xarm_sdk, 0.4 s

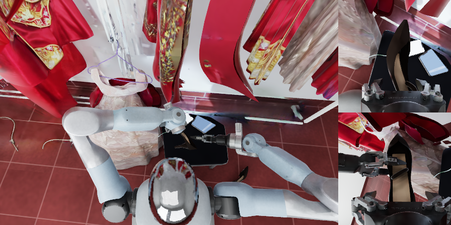R 309 -120 743, 24 88 -41, 24 -47 -85, 104. L 375 -29 714, 22 -6 -97, 33 -94 13, 72. Camera 2 5 1747, 41 0 -91, -2 -100 -1
right.set_servo_cartesian([309.0, -120.5, 742.7, -115.8, -19.0, -6.3])
right.set_gripper_position(850)
left.set_servo_cartesian([375.0, -29.5, 713.9, 172.3, -10.4, 20.8])
left.set_gripper_position(589)

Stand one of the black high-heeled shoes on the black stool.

right.set_servo_cartesian([318.1, -90.4, 726.6, -115.3, -19.5, -6.6])
left.set_servo_cartesian([374.8, -29.8, 713.9, 172.3, -10.4, 20.8])
left.set_gripper_position(260)
